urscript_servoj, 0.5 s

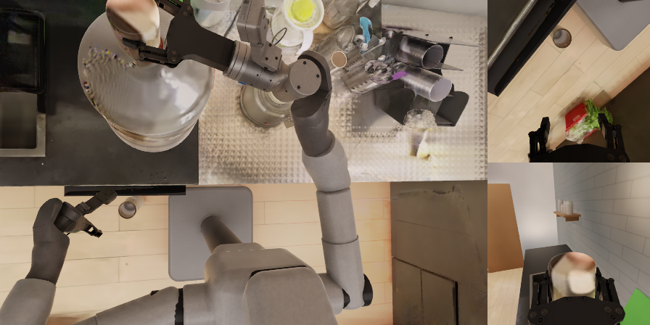R joints 95 -10 -34 -50 54 36 26, 526 250 694, 27 95 12, 96 -28 1, 61. L joints -28 110 68 -115 -40 44 -47, 141 479 35, -21 -2 -98, -68 -72 16, 72. Camera 314 204 1139, 2 -22 -97, -2 -97 22
servoj([1.6527, -0.1722, -0.5985, -0.8680, 0.9343, 0.6305, 0.4492]) # right
rq_move(41) # right
servoj([-0.4805, 1.9257, 1.1854, -2.0049, -0.6913, 0.7609, -0.8123]) # left
rq_move(0) # left

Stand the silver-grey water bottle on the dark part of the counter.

servoj([1.5082, -0.1544, -0.7450, -0.9740, 1.0166, 0.4967, 0.3424]) # right
rq_move(182) # right
